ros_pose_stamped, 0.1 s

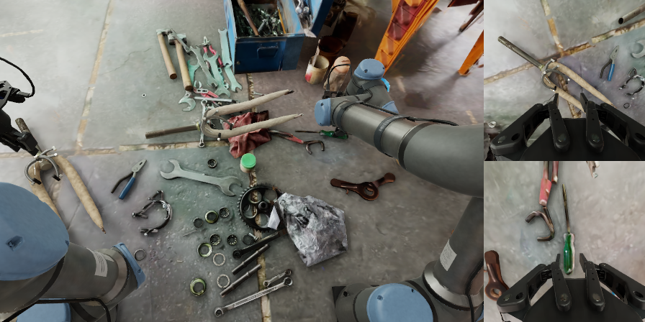R 620 -416 5, 1 0 -100, 99 -17 1, 44. L 427 570 181, -1 0 -100, -26 -97 1, 48. Camera 12 -6 880, 47 -4 -88, -2 -100 4
right_pose: {position: {x: 0.6199, y: -0.4164, z: 0.0048}, orientation: {x: 0.764, y: 0.646, z: 0.002, w: 0.002}}
right_gripper: {position: 0.0435}
left_pose: {position: {x: 0.4266, y: 0.5705, z: 0.1806}, orientation: {x: 0.992, y: -0.129, z: -0.004, w: 0.002}}
left_gripper: {position: 0.0483}

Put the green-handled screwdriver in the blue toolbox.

right_pose: {position: {x: 0.6196, y: -0.4165, z: -0.0006}, orientation: {x: 0.764, y: 0.645, z: 0.002, w: 0.002}}
right_gripper: {position: 0.0442}
left_pose: {position: {x: 0.4267, y: 0.5705, z: 0.1807}, orientation: {x: 0.992, y: -0.129, z: -0.004, w: 0.002}}
left_gripper: {position: 0.0482}
